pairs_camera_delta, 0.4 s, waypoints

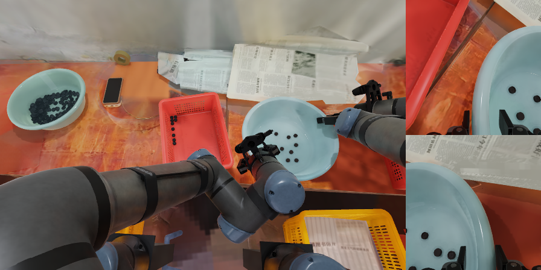R 443 -58 763, -44 3 90, 87 -23 43, 36. L 170 61 712, 3 -18 98, 85 -51 -12, 36. Camera 761, -3 -45 -89

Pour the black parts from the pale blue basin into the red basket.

R: position x=-3 y=+1 z=+6 rotation rx=+0.0 ry=-0.1 rz=+0.0 grip=-36 | L: position x=+0 y=-1 z=+7 rotation rx=+0.0 ry=+0.1 rz=+0.0 grip=-36
